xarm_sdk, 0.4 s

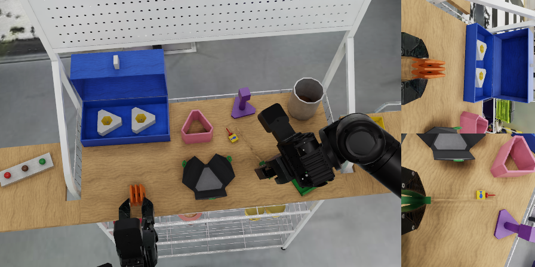R 496 -135 151, 32 16 -93, 43 -90 -1, 11. L 441 178 148, 87 4 -50, 4 -100 -1, 29. Camera 146 60 1100, 43 -5 -90, -11 -99 0
right.set_servo_cartesian([495.8, -134.6, 151.3, -179.6, -21.2, 25.1])
right.set_gripper_position(98)
left.set_servo_cartesian([441.4, 177.5, 148.1, -179.2, -60.3, 1.8])
left.set_gripper_position(256)

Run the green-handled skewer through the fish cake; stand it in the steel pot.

right.set_servo_cartesian([515.6, -92.8, 202.7, -181.3, -26.5, 41.7])
right.set_gripper_position(0)
left.set_servo_cartesian([482.4, 161.8, 188.5, -172.9, -65.7, -10.8])
left.set_gripper_position(165)
